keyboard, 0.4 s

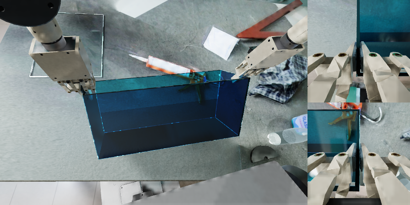R 332 415 270, -2 100 7, 99 0 17, 5. L -155 403 178, 2 99 -10, 99 0 17, 5. Base. Head -14 69. Camera 630, 9 92 37, 100 -9 0

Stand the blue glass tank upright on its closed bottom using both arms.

R> d4 r7 s20 k5 l1 x5 L> d4 r5 s21 k5 l1 x4 B 0 0 0.1
